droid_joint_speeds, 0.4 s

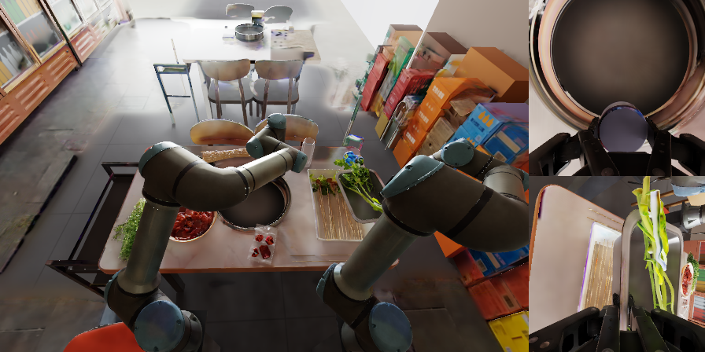R joints 44 -74 94 -75 -67 -61, 464 -442 244, -10 67 -74, -11 73 68, 11. L joints 54 -52 76 -115 -90 17, 657 -15 138, 1 0 -100, 79 61 0, 63. Camera -119 43 1036, 65 -1 -76, 0 -100 2

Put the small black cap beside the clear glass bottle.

[0.00, 0.00, 0.00, 0.00, 0.00, 0.00, 1.00, 0.00, 0.18, -0.30, 0.12, 0.00, 0.00, 0.74]
